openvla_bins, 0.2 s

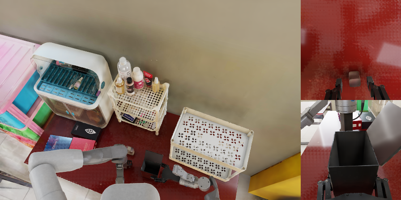R 24 374 1151, -93 -17 32, 31 -82 48, 63. L -145 375 1245, 1 49 87, -100 0 1, 46. Camera 1290, -2 -50 -87

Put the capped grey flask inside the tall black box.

128 128 128 128 128 128 76 128 129 128 129 129 129 0
